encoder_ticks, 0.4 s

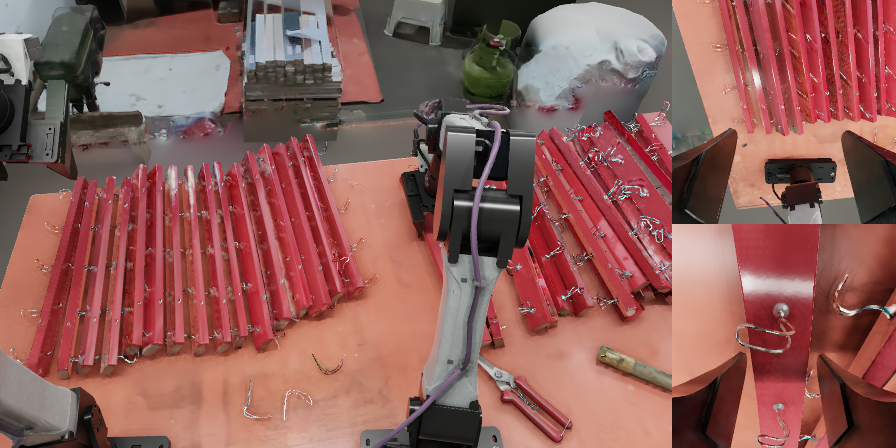R joints -9 121 88 -46 -4 -17, 403 -297 25, 20 3 -98, 14 -99 0, 58. L joints 11 86 111 -87 6 10, 278 274 320, 48 -2 -88, -3 -100 1, 87. Camera -182 -95 764, 63 -2 -78, -3 -100 0
1948,3430,3053,1525,2008,1859,58,2168,3023,3306,1060,2120,2165,87

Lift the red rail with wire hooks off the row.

1948,3430,3048,1525,2008,1859,54,2168,3023,3306,1060,2120,2165,87
